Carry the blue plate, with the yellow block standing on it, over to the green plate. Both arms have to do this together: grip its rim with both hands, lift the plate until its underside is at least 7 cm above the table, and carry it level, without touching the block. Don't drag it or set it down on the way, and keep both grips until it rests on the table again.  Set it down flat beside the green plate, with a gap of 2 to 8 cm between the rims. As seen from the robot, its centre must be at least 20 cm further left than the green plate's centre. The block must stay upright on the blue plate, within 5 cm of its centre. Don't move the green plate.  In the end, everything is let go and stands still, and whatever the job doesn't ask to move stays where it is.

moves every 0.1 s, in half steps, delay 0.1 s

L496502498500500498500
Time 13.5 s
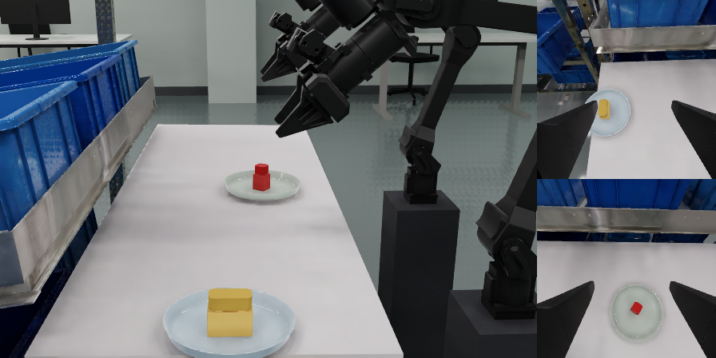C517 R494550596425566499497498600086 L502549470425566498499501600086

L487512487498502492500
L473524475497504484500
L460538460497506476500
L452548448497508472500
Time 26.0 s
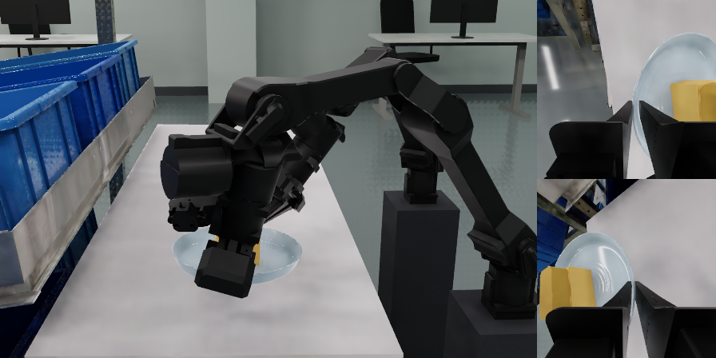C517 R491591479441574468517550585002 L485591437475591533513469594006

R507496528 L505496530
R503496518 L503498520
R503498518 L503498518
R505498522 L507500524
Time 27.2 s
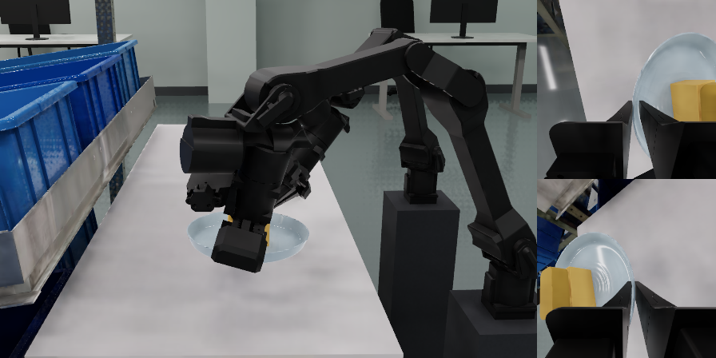C517 R494591494441574468517550585002 L488591452475591533513469594006

R505498528502500500498 L507500530
R507500528 L507500530
R507500528 L507500528
R507502530 L507500530
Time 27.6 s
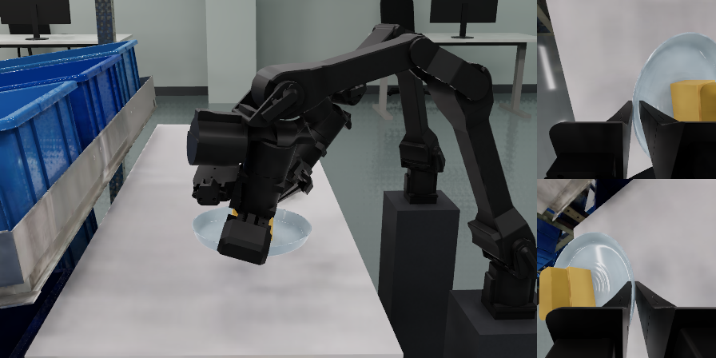C517 R495591500441574469517550585002 L489590457475591533513469594006

R507500528 L507502530
R505500520 L505502522
R505500520 L505500522
R505500524 L505498526
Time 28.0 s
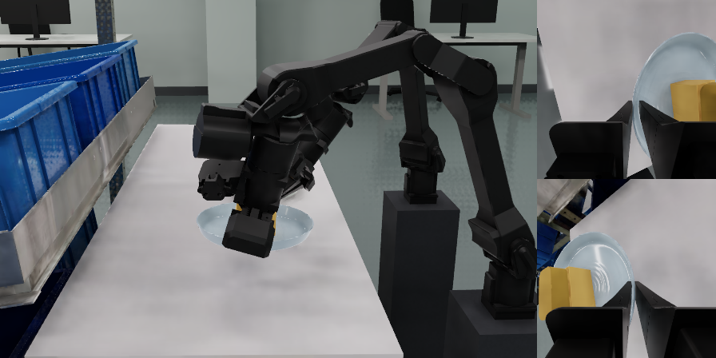C517 R496591505441574469517549585002 L490591462475591533513469594006

R507500528 L507500530
R507500528 L507500528
R505500530 L507500528
R507500528 L507500528
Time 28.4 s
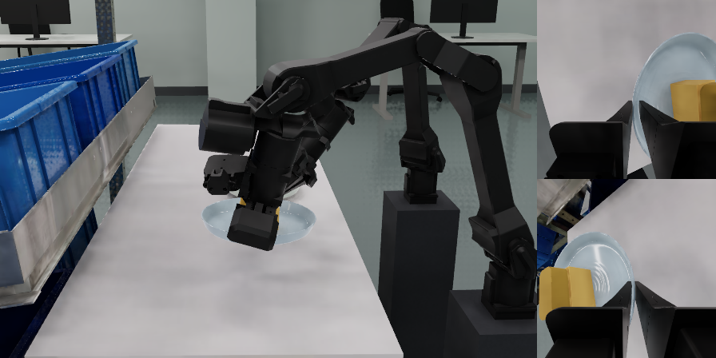C517 R498591510441574469517550585002 L491590468475591533513469594006

R507500528 L507502530
R505502520 L505502522
R503500520 L505500520
R507498524 L507500526
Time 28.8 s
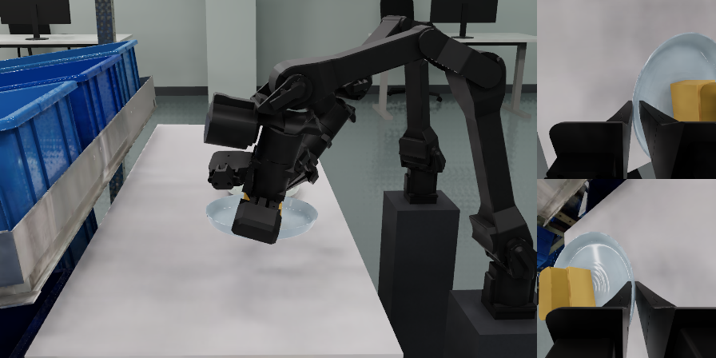C517 R499591516441574469517550585002 L492591473475591533513470594006

R507500530 L507500530502500500495
R507502530 L507500530
R507500528 L507500528
R507500528 L507500528
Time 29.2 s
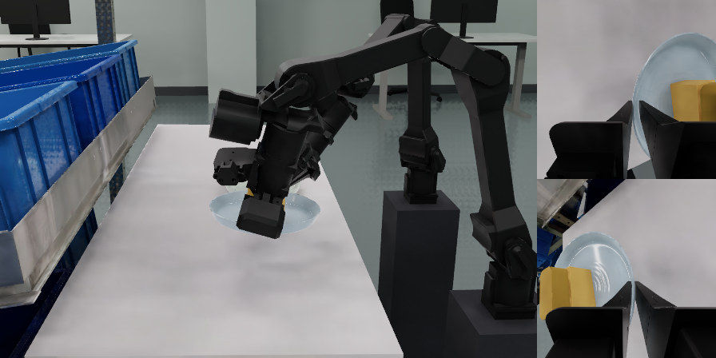C517 R500591521441574468517550585002 L494591479475591533513469594006

R507502528 L507500530
R505500520 L505500522
R505500520 L505500520
R505500524 L507500526
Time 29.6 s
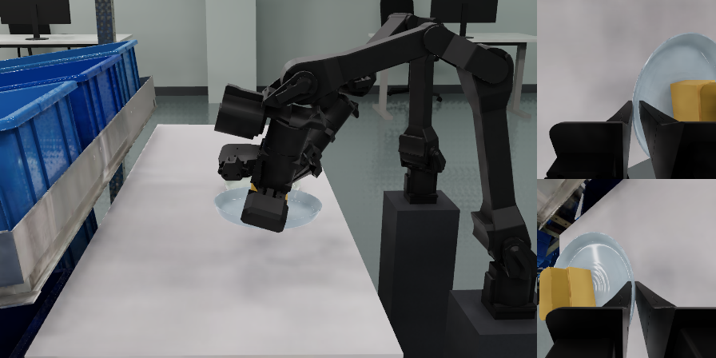C517 R501591526441574468517550585002 L495591484475591533513469594006

R505500530 L507500530
R507500528 L507500530
R507500528 L507500530
R507500528502500500498 L509500528
